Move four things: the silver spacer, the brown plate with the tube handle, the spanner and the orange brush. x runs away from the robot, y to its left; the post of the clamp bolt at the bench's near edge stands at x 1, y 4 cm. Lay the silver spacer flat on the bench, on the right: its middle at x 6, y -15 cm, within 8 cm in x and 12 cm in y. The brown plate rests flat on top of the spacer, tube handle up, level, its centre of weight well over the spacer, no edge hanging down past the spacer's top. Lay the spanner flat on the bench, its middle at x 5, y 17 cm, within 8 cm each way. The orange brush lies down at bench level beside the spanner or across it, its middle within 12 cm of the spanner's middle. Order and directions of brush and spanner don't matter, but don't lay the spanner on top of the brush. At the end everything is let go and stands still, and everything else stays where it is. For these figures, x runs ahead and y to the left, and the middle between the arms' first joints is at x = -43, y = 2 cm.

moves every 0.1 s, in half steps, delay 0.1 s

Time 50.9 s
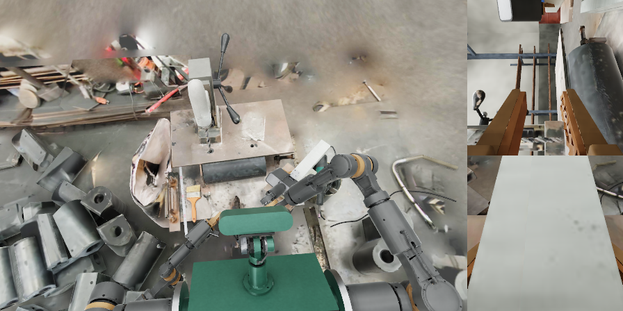C563 R562788370553565555572501430050e574682335 L481777329569500572499600501018e386784214

R502572496
R502560496
R502550499
R502536499
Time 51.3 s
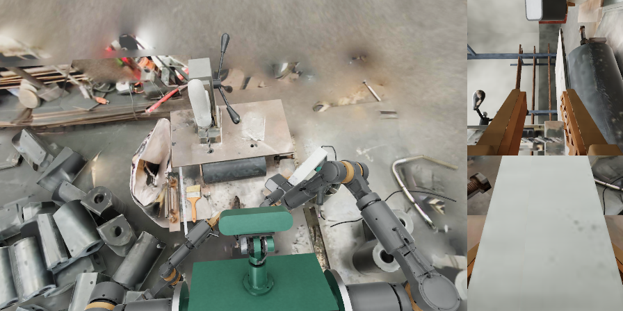C563 R561801370553565555572500430050e572693335 L481777329569500572499600501018e386784214

R501524497
R502518499
R502516499
R502510499500500500523
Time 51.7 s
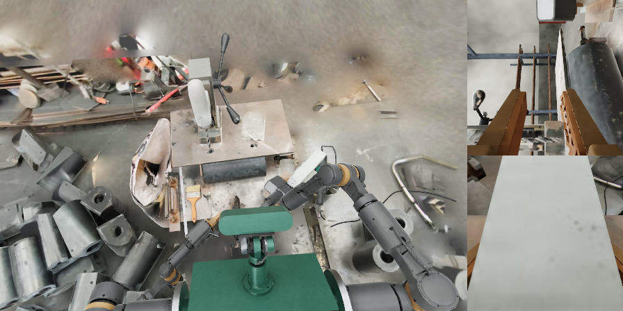C563 R562804371553564555572500431050e571697335 L481777329569500572499600501018e386784214

R501504497498500501523
R499502498498500501519
R501504497500500500508
R501504497
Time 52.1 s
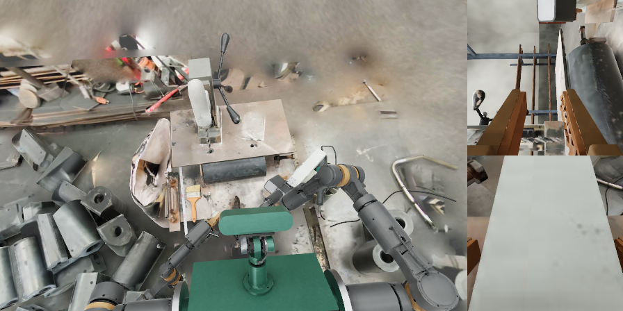C563 R561804371553564556572501431072e571697335 L481777329569500572499600501018e386784214

R500502496
R500502496
R501504497
R501504497
R501502497
R500502496
R501502497
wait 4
R498488497
R497474495
R489440490
R483412484
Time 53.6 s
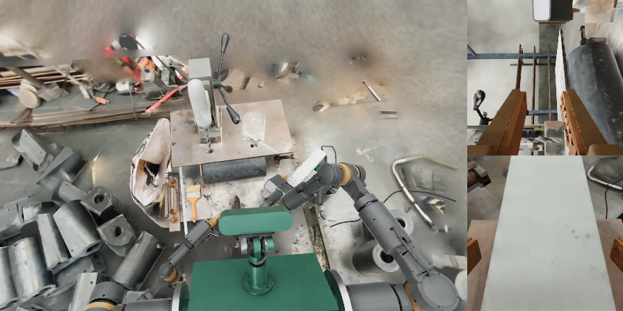C563 R561798370553564555572501430072e571692335 L481777329569500572499600501018e386784214

R479406480
R477408477
R481434484
R488462491
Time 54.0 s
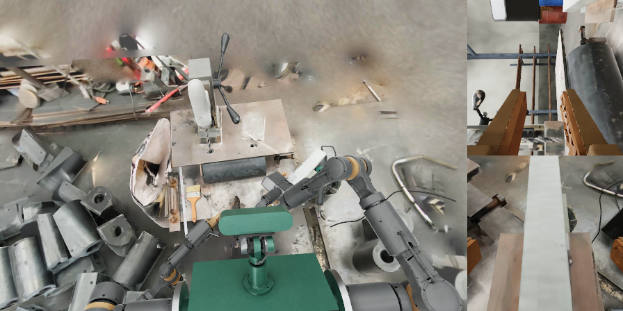C563 R556779366553564556572501430072e571679333 L481777329569500572499600501018e386784214

R495484496
hold
hold
hold
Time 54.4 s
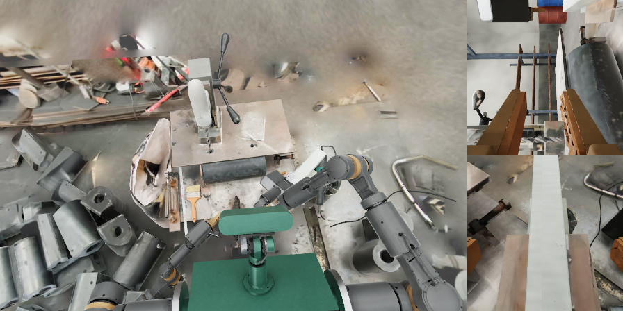C563 R556778365553564556572501431072e571676332 L481777329569500572499600501018e386784214

hold
hold
hold
hold
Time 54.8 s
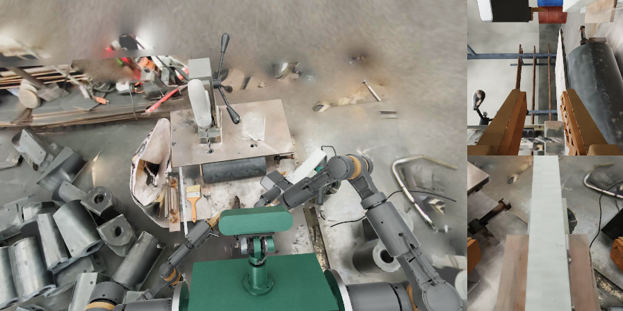C563 R556778365553564556572501431072e571676332 L481777329569500572499600501018e386784214

hold
hold
hold
hold
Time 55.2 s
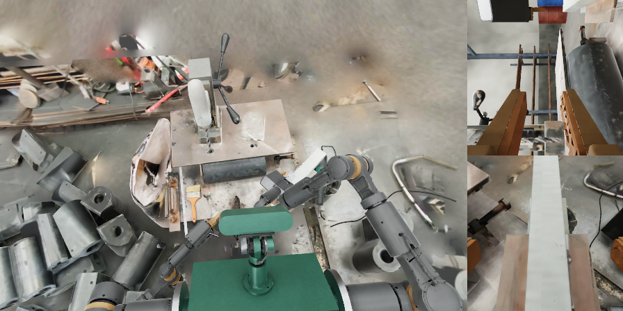C563 R556778365553564556572501431072e571676332 L481777329569500572499600501018e386784214

hold
hold
hold
hold
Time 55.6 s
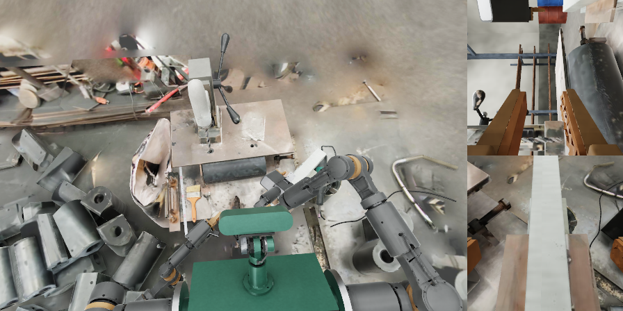C563 R556778365553564556572501431072e571676332 L481777329569500572499600501018e386784214

done
